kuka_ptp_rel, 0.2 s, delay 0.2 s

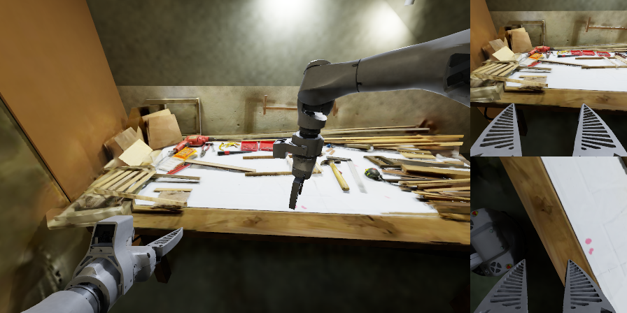R joints 64 -30 -120 -85 67 -70 44, 543 -180 179, 0 0 -100, 87 -49 0, 74. L joints 104 21 -22 -175 -55 56 36, 381 239 208, 87 0 -50, 0 -100 0, 119. Base. Head 0 30. Camera 44 25 632, 87 1 -50, 0 -100 -1

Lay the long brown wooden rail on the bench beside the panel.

R: GRIP(73.4)
SET_base({forward 10.2, left 0.0, turn_left 0.47})
